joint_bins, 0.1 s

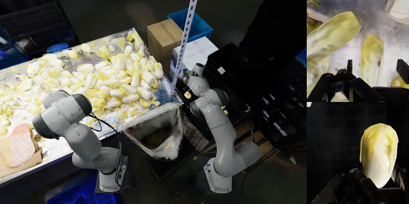R joints 27 70 -28 -69 48 119 -48, 687 -219 -100, -15 21 -97, -53 80 26, 46. L joints -2 8 44 -150 -13 155 1, 306 666 54, -1 0 -100, -80 59 1, 74. Camera -174 44 1228, 50 3 -87, 1 -100 -3

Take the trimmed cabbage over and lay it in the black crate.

126 134 129 133 129 130 128 19 131 133 124 129 120 131 134 214
